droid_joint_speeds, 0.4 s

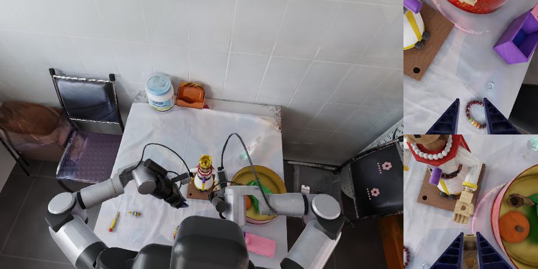R joints -81 -55 72 -132 -56 81 -9, 352 -74 195, 44 14 -88, 31 -95 0, 18. L joints -48 65 -49 -115 93 61 92, 303 73 156, -4 -59 -81, -79 -48 39, 31. Camera 28 0 1264, 49 3 -87, 11 -99 2

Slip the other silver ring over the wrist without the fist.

[0.00, 0.00, 0.00, 0.00, 0.00, 0.00, 0.00, 1.00, 0.19, -0.04, -0.24, -0.39, -0.63, -0.20, 0.24, 0.70]
